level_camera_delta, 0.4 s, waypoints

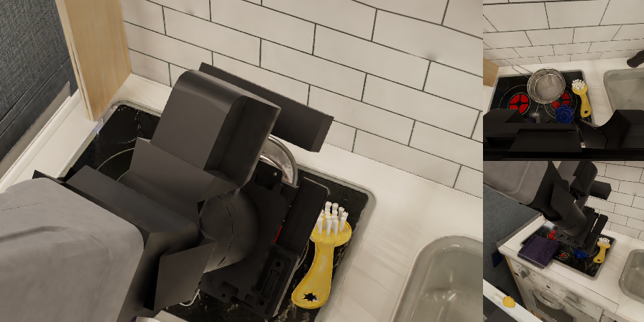R -2 553 309, 33 76 56, 87 0 -50, 59. Camera 598, 0 80 60, 100 0 0

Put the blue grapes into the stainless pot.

R507521512503499498499
